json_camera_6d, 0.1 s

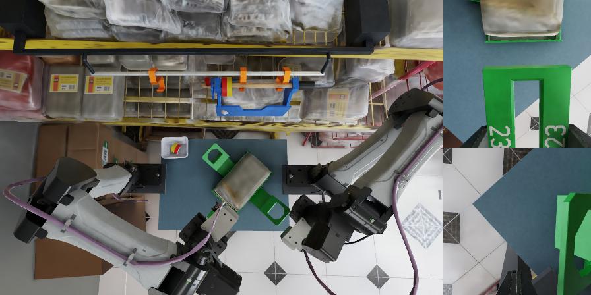R 220 207 645, -18 34 92, -76 -65 9, 0. L -32 214 598, 15 -3 99, 75 66 -9, 45. Camera 775, -2 -13 -99
{"right": {"position": [0.220, 0.207, 0.645], "rotation": [-0.629, 0.682, -0.373, -0.756, -0.648, 0.089], "gripper": 0.000}, "left": {"position": [-0.032, 0.214, 0.598], "rotation": [0.648, -0.751, -0.126, 0.746, 0.659, -0.094], "gripper": 0.045}}

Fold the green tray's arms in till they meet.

{"right": {"position": [0.196, 0.199, 0.651], "rotation": [-0.585, 0.695, -0.417, -0.784, -0.616, 0.074], "gripper": 0.000}, "left": {"position": [-0.032, 0.214, 0.598], "rotation": [0.648, -0.751, -0.124, 0.746, 0.659, -0.093], "gripper": 0.000}}
